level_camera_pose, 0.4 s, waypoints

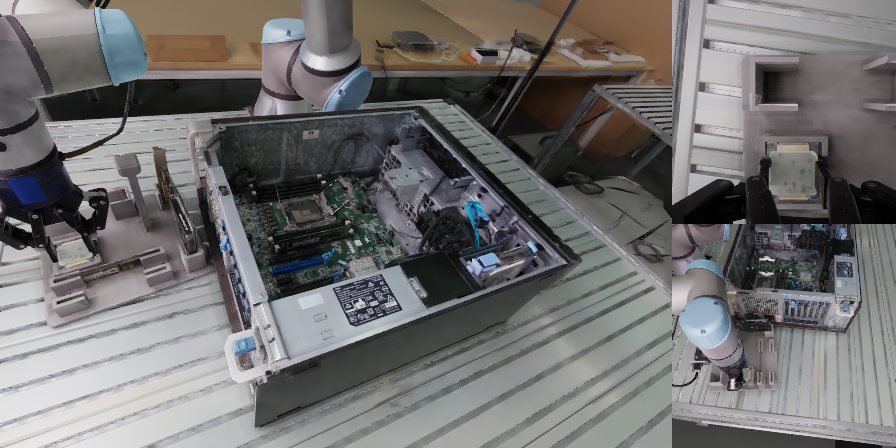R -316 462 322, 0 100 -1, 85 0 53, 40. Camera 491, 13 72 68, 98 -18 0
R421615331500600499585500553040

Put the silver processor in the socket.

R421602331500600499585501553000
